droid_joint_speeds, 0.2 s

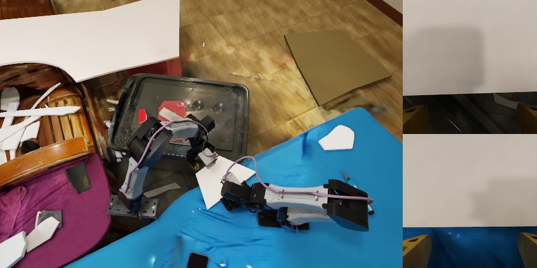R joints 77 71 26 -27 12 34, 82 -102 63, 27 24 -93, 66 -75 0, 74. L joints -40 120 76 -50 26 99, 226 29 46, -34 -29 -89, -68 74 1, 75. Camera -141 21 1029, 46 3 -89, 8 -100 1

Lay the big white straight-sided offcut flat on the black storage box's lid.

[-0.01, -0.01, -0.01, 0.00, 0.00, 0.00, 0.21, 0.00, 0.00, 0.00, 0.00, 0.00, 0.00, 0.21]
